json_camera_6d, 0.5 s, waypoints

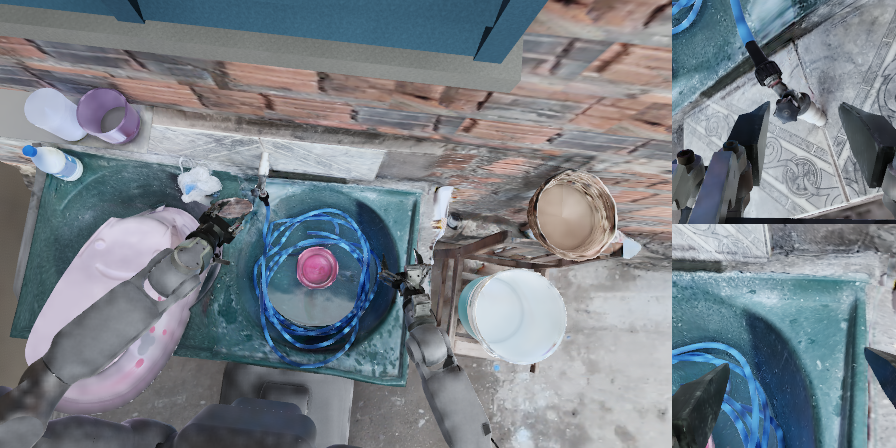R 180 82 1216, -13 -70 70, 99 -17 2, 88. L -258 -39 1087, 20 -46 87, -75 -64 -16, 45. Camera 1349, 0 -15 -99
{"right": {"position": [0.180, 0.082, 1.216], "rotation": [-0.103, -0.697, -0.709, 0.986, -0.166, 0.020], "gripper": 0.088}, "left": {"position": [-0.258, -0.039, 1.087], "rotation": [-0.628, 0.617, 0.474, -0.751, -0.639, -0.163], "gripper": 0.045}}

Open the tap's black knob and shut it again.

{"right": {"position": [0.180, 0.082, 1.216], "rotation": [-0.103, -0.697, -0.709, 0.986, -0.166, 0.020], "gripper": 0.088}, "left": {"position": [-0.223, -0.060, 1.099], "rotation": [-0.803, 0.465, 0.373, -0.579, -0.756, -0.306], "gripper": 0.044}}
